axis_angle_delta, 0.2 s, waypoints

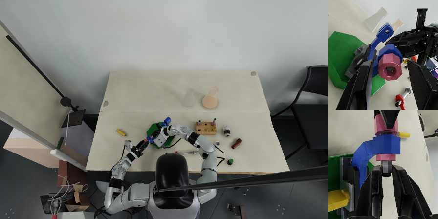R 323 98 109, 10 77 -63, 49 51 70, 12. L 288 137 105, 72 -70 2, -49 -48 72, 39. Camera -96 17 1053, 53 1 -85, -3 -100 -3

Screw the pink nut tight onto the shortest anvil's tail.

right position: 0.2 -0.1 0.1; rotation: 0.08 -0.24 -0.97 0.4; gripper: 0.0
left position: 0.0 0.0 0.0; rotation: -0.71 0.70 -0.07 8.1; gripper: 4.0
